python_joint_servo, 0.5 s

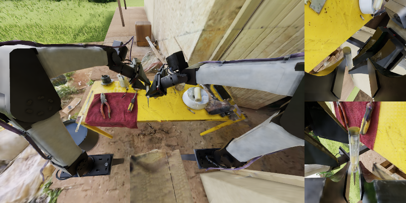R joints 31 103 70 -15 -38 51, 302 20 150, 14 79 -59, -1 -60 -80, 14. L joints -20 115 91 -40 51 -31, 352 32 169, 0 -83 -56, -1 -56 83, 43. Camera 18 24 515, 54 -5 -84, -5 -100 2
right.servo_j([0.549, 1.795, 1.222, -0.264, -0.655, 0.883])
right.gripper.move(0.014)
left.servo_j([-0.343, 2.000, 1.593, -0.706, 0.891, -0.547])
left.gripper.move(0.043)

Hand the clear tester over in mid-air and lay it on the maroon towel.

right.servo_j([0.549, 1.798, 1.228, -0.269, -0.654, 0.883])
right.gripper.move(0.000)
left.servo_j([-0.360, 2.025, 1.552, -0.652, 0.851, -0.572])
left.gripper.move(0.042)
